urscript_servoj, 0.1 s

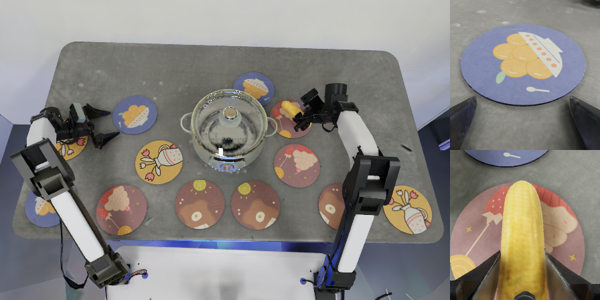R joints 0 128 102 -36 -22 -37, 534 -246 42, 40 37 -84, 66 -75 -2, 37. L joints 31 147 113 -56 65 92, 489 417 8, 46 -78 -43, -86 -51 0, 88. Camera 10 30 944, 39 -2 -92, 3 -100 3
servoj([-0.0049, 2.2354, 1.7797, -0.6358, -0.3834, -0.6432]) # right
rq_move(148) # right
servoj([0.5472, 2.5650, 1.9678, -0.9736, 1.1330, 1.6114]) # left
rq_move(0) # left

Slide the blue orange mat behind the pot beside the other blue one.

servoj([-0.0022, 2.2527, 1.7527, -0.5884, -0.4015, -0.6609]) # right
rq_move(167) # right
servoj([0.5488, 2.5716, 1.9710, -0.9727, 1.1167, 1.6078]) # left
